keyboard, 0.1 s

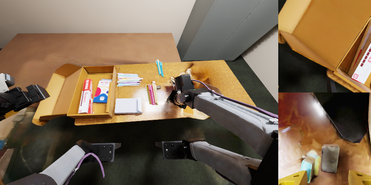R 228 527 221, 13 93 34, 86 7 -51, 39. L -418 335 126, -24 91 33, 81 -1 59, 93. Camera 565, 1 89 46, 100 -1 0

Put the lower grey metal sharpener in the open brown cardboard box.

R> r1 x1
